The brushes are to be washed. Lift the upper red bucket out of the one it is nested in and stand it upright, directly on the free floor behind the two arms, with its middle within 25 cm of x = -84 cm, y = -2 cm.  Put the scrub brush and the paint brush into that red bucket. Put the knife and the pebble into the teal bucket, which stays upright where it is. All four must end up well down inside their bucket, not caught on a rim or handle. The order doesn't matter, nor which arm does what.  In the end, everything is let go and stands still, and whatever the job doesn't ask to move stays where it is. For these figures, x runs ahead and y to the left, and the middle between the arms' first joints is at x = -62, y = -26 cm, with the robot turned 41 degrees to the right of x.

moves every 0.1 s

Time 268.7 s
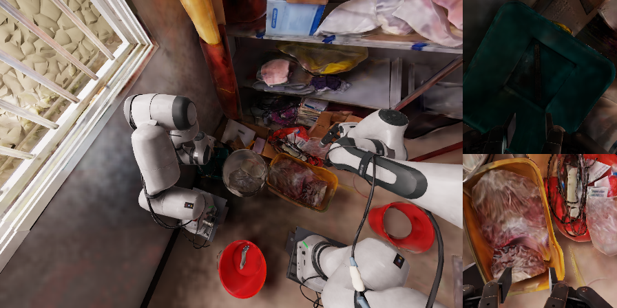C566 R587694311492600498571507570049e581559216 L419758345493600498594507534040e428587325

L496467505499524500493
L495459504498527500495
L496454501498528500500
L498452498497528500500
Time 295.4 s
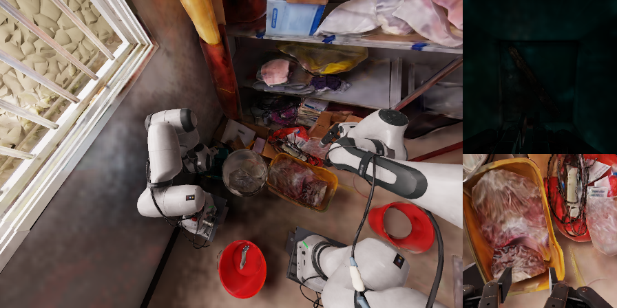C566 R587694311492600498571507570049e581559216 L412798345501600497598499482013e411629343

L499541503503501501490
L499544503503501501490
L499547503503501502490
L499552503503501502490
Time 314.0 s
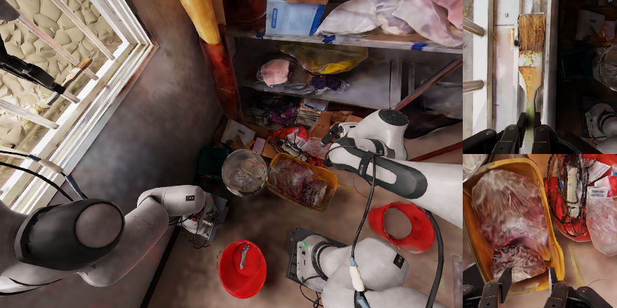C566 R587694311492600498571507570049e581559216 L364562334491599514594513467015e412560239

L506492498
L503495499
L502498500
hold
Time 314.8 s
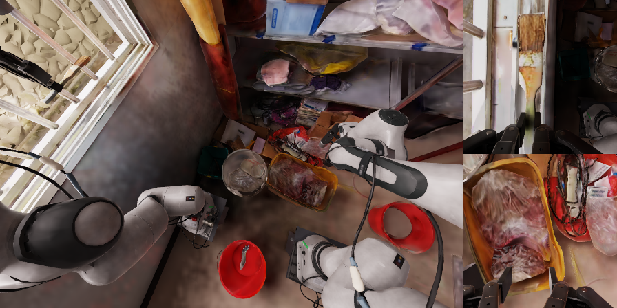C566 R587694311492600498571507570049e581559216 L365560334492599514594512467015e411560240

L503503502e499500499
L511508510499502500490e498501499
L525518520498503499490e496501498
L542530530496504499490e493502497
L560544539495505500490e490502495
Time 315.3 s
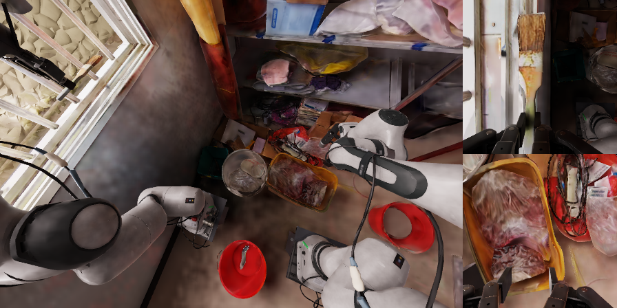C566 R587694311492600498571507570049e581559216 L373564339495599511593509464015e410560241

L578555543495506501490e488503493
L594566540495507503490e485504491
L608576530495508504490e481506489
L619585514495509505490e477507488
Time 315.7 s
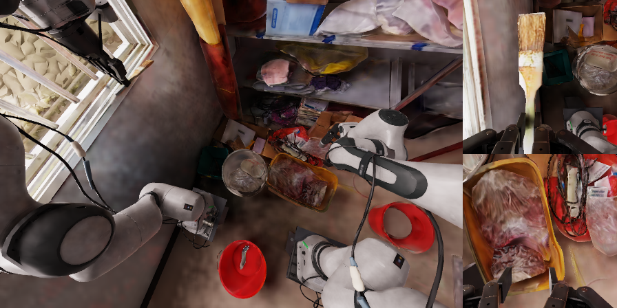C566 R587694311492600498571507570049e581559216 L402582352494600503590506457015e406560243

L583564502498507505490e481507486
L585569487499507506490e478508485
L588576473500508507490e473509486
L601591455501510509490e467511488
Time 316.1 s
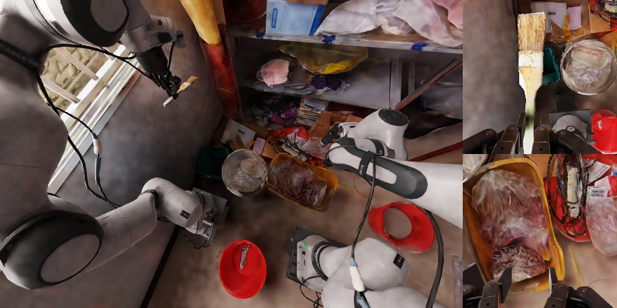C566 R587694311492600498571507570049e581559216 L433602349489599497586508450015e401560244

L574572461503508508490e473510488
L568578449504509509490e471510492
L559583438506509509490e468511495
L557594421507510510490e463512500
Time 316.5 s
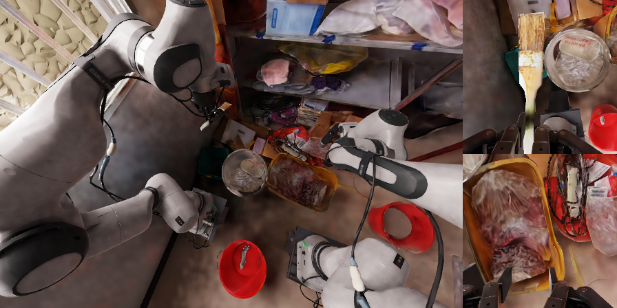C566 R587694311492600498571507570049e581559216 L459625333480598496580514442015e395561246

L536573439507508508490e469511498
L525574435509509507490e469511502
L513574435511509506490e468512504
L506580428512510506490e465513508
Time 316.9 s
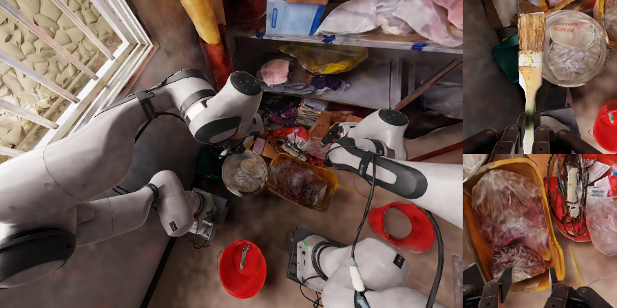C566 R587694311492600498571507570049e581559216 L471647310470595502574524437015e390563250

L496582427513511506490e465513512
L485577436514511505490e467513513
L478567449513510503490e470512512
L476555464512508500490e472512510
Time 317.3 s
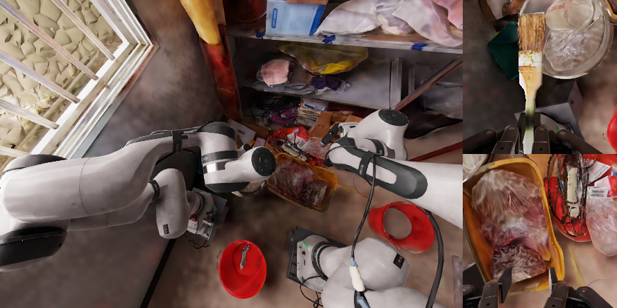C566 R587694311492600498571507570049e581559216 L469668288462592513565537433015e385564255

L478542477510507499490e474512507
L484529490508505497490e477511503
L490517499506504496490e481510499
L494509505505503496490
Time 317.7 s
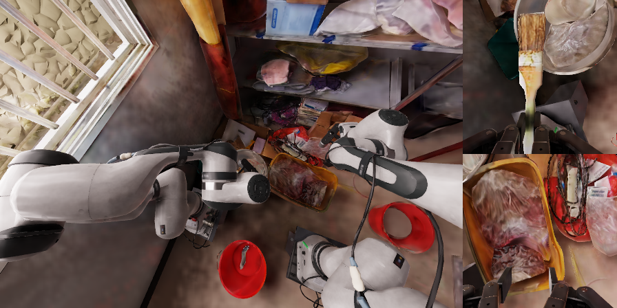C566 R587694311492600498571507570049e581559216 L465676282461590519562540433015e382565258

L497506507504503496490
L497505507504503496490
L497505507504502497490
L497505507504502497490
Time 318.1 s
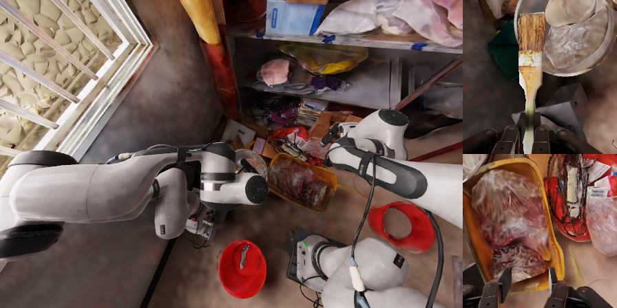C566 R587694311492600498571507570049e581559216 L465676283463591520562541433015e381565258

L497505506503502498490
L498503504502501498490
L499502503
L500500503
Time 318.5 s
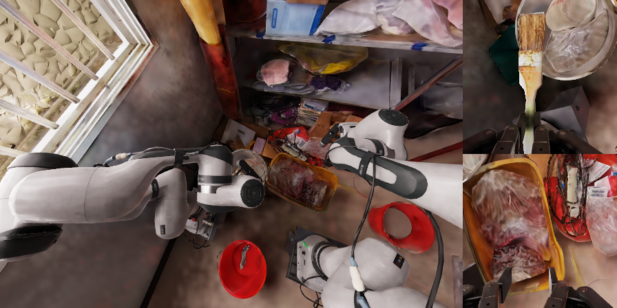C566 R587694311492600498571507570049e581559216 L464677283465591523562541433015e378567258

L500499502
hold
hold
hold
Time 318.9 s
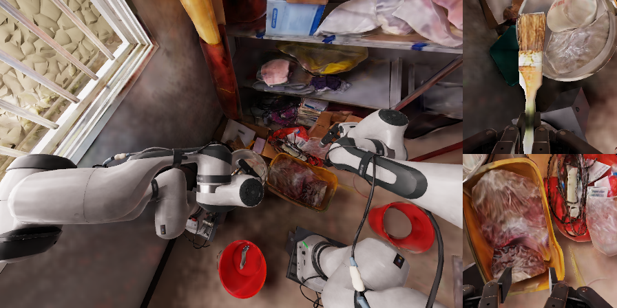C566 R587694311492600498571507570049e581559216 L464677284465591523563541434015e378567257

L503501498e505497502
L511503493500500499490e511494505
L523506486500500497490e522489510
L536511475501499496490e535483515
L548516460500498494490e551477520
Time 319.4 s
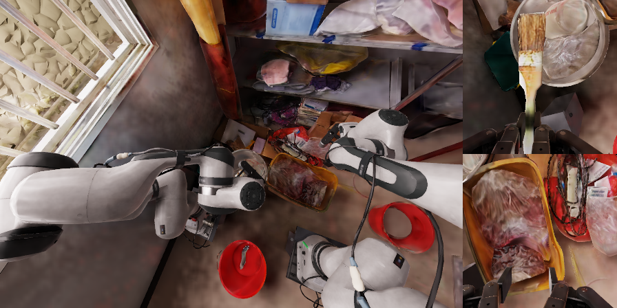C566 R587694311492600498571507570049e581559216 L470679282471593524565538434015e381565258

L558522445500497494490e569473521
L565528430499495493490e585472518
L567536416498493493490e599475510
L566545403497491493490e610480499
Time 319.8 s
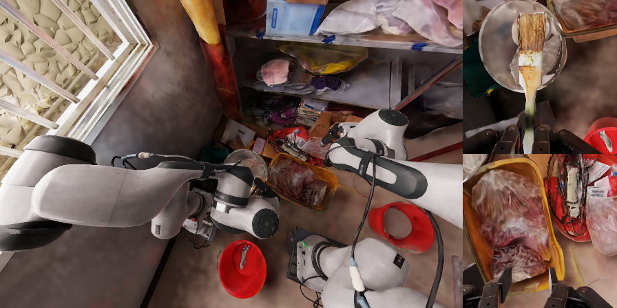C566 R587694311492600498571507570049e581559216 L488686263483596523571528435015e397560263

L560554391496490494490e617488485
L541544418497492498490e592494482
L533551412497490498490e592503470
L527559402496488496490e591512459
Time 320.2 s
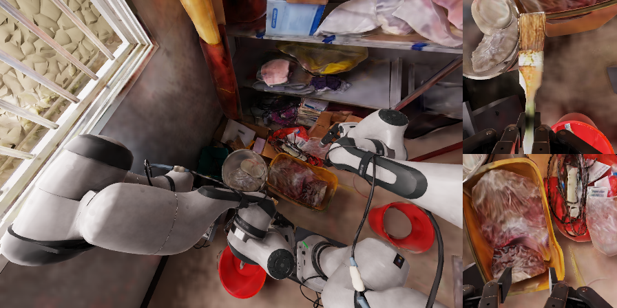C566 R587694311492600498571507570049e581559216 L500699237490598518577519439015e422557259

L520570382494486494490e592522445
L510557408496489498490e572521454
L500566405496488499490e569530442
L493573404496486498490e562539431
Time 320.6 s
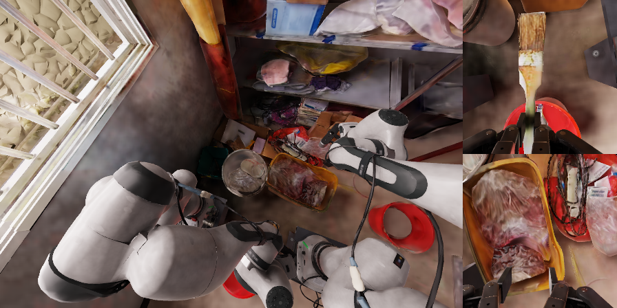C566 R587694311492600498571507570049e581559216 L502713210494599512582512444015e439561248

L483583397495484496490e555549420
L484567425497488498490e541541435
L476572430498487499490e532548431
L472573435498486498490e523553431
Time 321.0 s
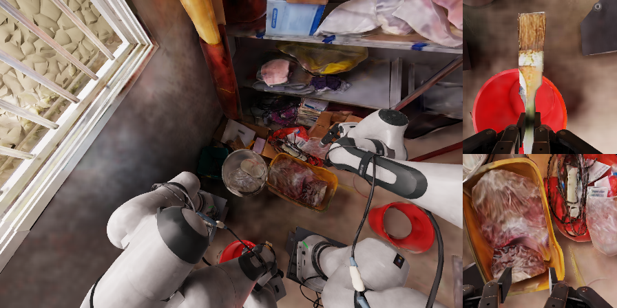C566 R587694311492600498571507570049e581559216 L494734182497600505589505455015e452573228

L464577434497485497490e514558427
L457579439497486497490e506562427
L456576449498487498490e499561432
L463567463498489498490e494556443
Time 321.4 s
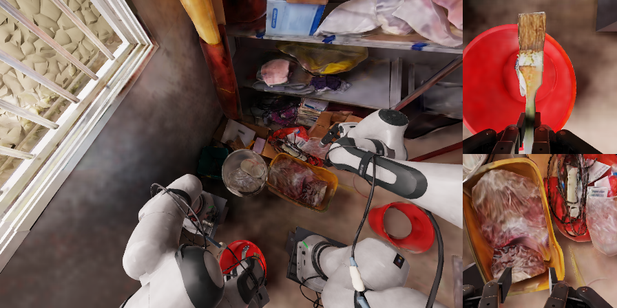C566 R587694311492600498571507570049e581559216 L479753164498600499594501465015e454587210

L475554475499491498490e493546456
L487539486500493498490e493534469
L498524494501495498490e495522481
L505514498502496498490
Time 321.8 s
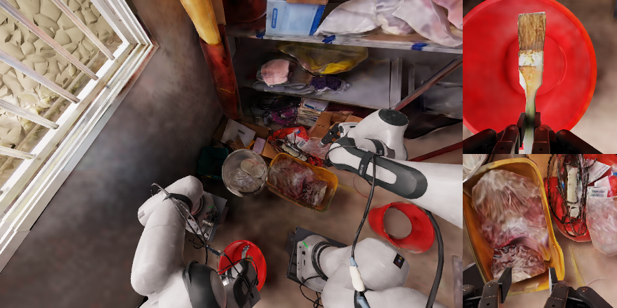C566 R587694311492600498571507570049e581559216 L472763158499600497595500470015e453596202

L507508501502497498490
L506506502502497499490
L504507503502498499490
L503507503502498499490
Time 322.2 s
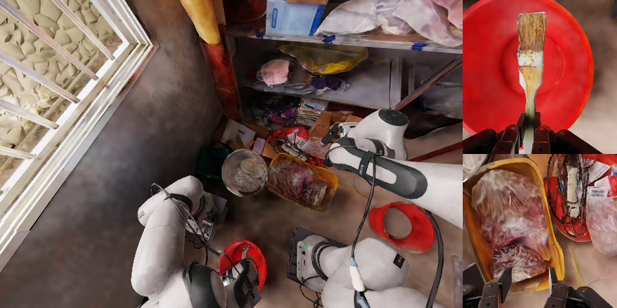C566 R587694311492600498571507570049e581559216 L473763158500600497596499471015e453597201

L502507503
L500506501
L499504500
hold
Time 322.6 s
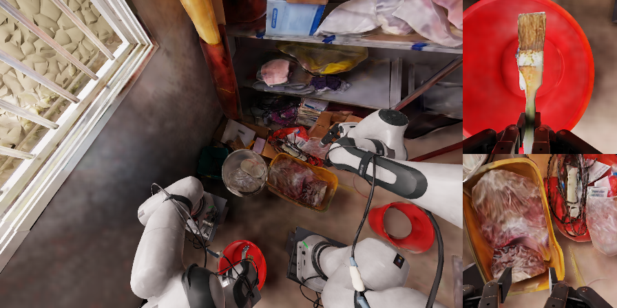C566 R587694311492600498571507570049e581559216 L474765159501600498596499472015e452598200

hold
hold
L501499501
L500499501
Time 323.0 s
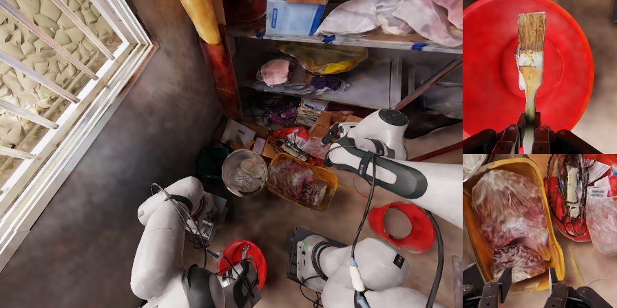C566 R587694311492600498571507570049e581559216 L474765158501600498596499472015e452598200

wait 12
L500513501
L500528500
L499533500
L500545499
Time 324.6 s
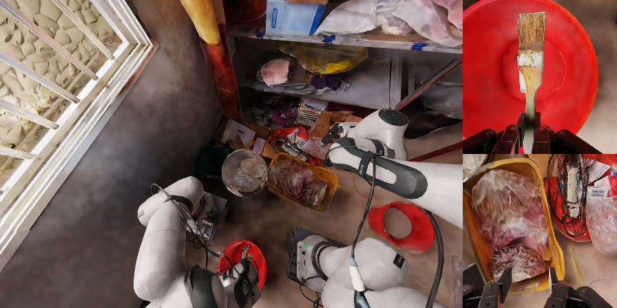C566 R587694311492600498571507570049e581559216 L473769160500600500596500472015e453602198

L501553497499500500490
L502557495
L502560494
L502562494498499499490
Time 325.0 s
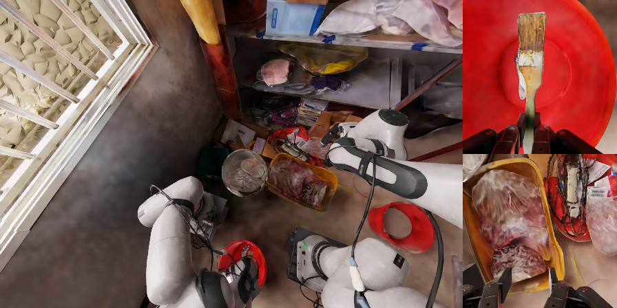C566 R587694311492600498571507570049e581559216 L473782160499600501596501473015e455613194

L502561494
L502561493498499498490
L502561493497499498490
L502560493497499498490
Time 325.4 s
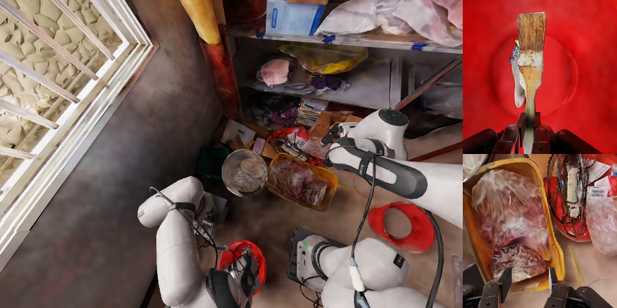C566 R587694311492600498571507570049e581559216 L473796160498600502596502473015e456627191

L502561493497499498490
L501562494497499498490
L501561494497499498490
L501562494497499498490
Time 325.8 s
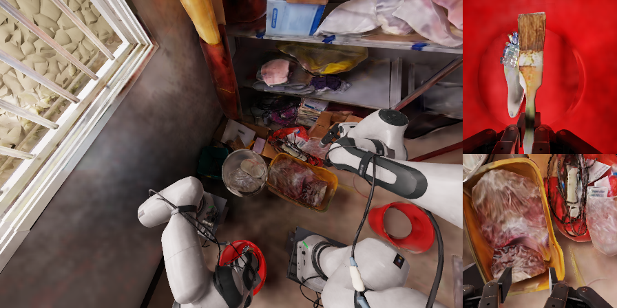C566 R587694311492600498571507570049e581559216 L473811160498600502596502474015e457641191

L501563494498499498490
L501562495498499498490
L500548496498499498517
L500534499499499498517
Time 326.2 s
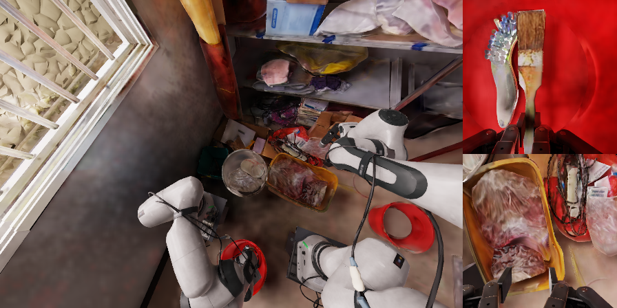C566 R587694311492600498571507570049e581559216 L474824159499600501597501474018e456654192

L500522500499499498517
L500513499499500499510
L500509500
L499508501
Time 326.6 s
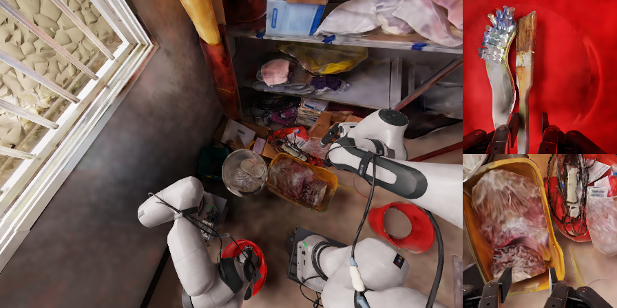C566 R587694311492600498571507570049e581559216 L474826158499600500597501474032e456657193

L499508501
L499507501
L499505501
L499502500
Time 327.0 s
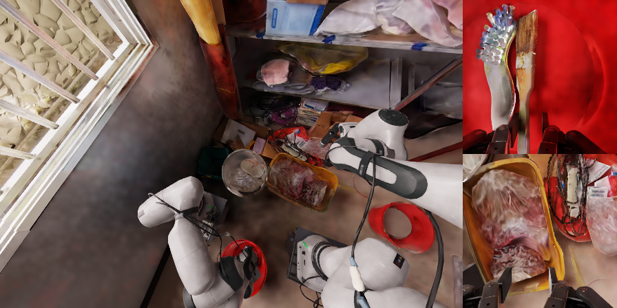C566 R587694311492600498571507570049e581559216 L474828159499600500597501474032e456659193

hold
L500498499
L501483499
L501468500
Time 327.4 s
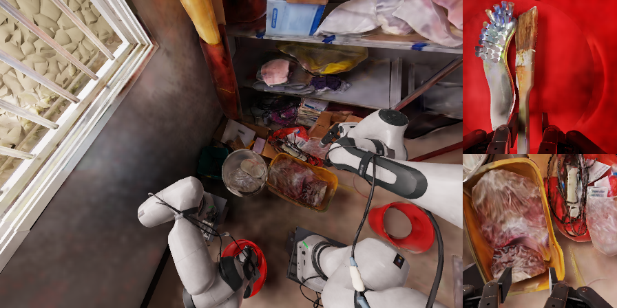C566 R587694311492600498571507570049e581559216 L474828158500600499597500474032e455658193

L500447502
L499429505
L497416508
L495431512503500501500
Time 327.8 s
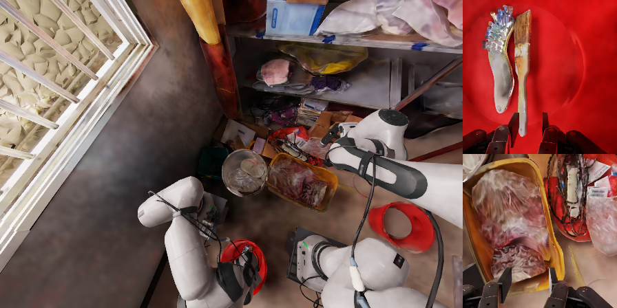C566 R587694311492600498571507570049e581559216 L475814155501600497597498474032e456647191

L493429515503500501500
L492427518504500501500
L492421518503500501500
L493415517503500501500
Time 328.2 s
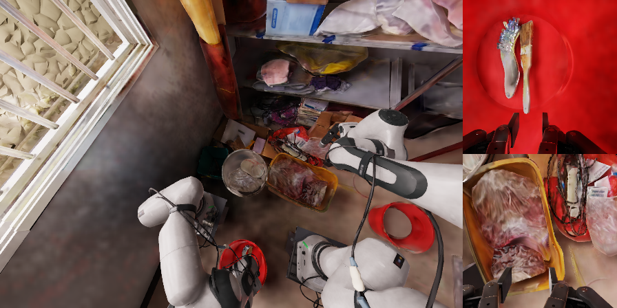C566 R587694311492600498571507570049e581559216 L475797154501600497597498475032e456630191

L493432518503500501500
L492431520504500501500
L492429521504500502500
L492423520504500502500
